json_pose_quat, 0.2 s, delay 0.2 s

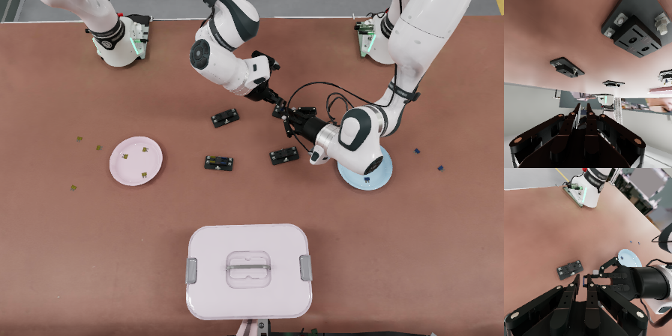R 315 94 148, -13 60 -79, 68 63 37, 19. L 333 113 111, -68 -62 -38, 68 -73 -3, 16. Camera 869 28 1034, -35 -3 -94, -1 100 -2
{"right": {"position": [0.315, 0.094, 0.148], "rotation": [0.173, -0.330, -0.887, -0.274], "gripper": 0.019}, "left": {"position": [0.333, 0.113, 0.111], "rotation": [0.192, 0.768, 0.315, -0.523], "gripper": 0.016}}

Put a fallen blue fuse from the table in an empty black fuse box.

{"right": {"position": [0.319, 0.099, 0.132], "gripper": 0.018}, "left": {"position": [0.332, 0.113, 0.112], "gripper": 0.000}}
